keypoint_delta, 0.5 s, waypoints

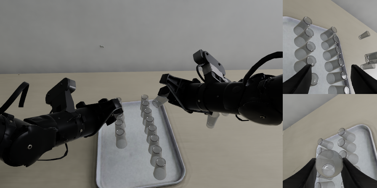R 63 307 376, -55 50 66, 73 68 9, 32. L -84 329 333, 45 50 74, 78 -62 -6, 51. Camera 462, -1 63 78, 100 2 0

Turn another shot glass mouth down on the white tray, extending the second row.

R478510478496466510462480491 L513499514504453511540496488
